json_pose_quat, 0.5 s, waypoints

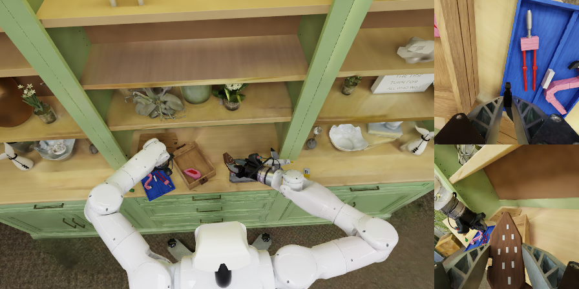R 473 -77 224, 58 74 -34, 61 -68 -42, 40. L 568 275 73, 28 10 -96, -56 82 -8, 9. Camera -85 4 1265, 54 -2 -84, -7 -100 -2
{"right": {"position": [0.473, -0.077, 0.224], "rotation": [0.360, -0.799, -0.180, -0.446], "gripper": 0.040}, "left": {"position": [0.568, 0.275, 0.073], "rotation": [0.148, -0.296, 0.944, 0.006], "gripper": 0.009}}

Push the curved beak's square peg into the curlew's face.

{"right": {"rotation": [0.361, -0.799, -0.181, -0.446], "gripper": 0.000}, "left": {"position": [0.495, 0.144, 0.176], "rotation": [0.030, -0.406, 0.880, -0.245], "gripper": 0.000}}
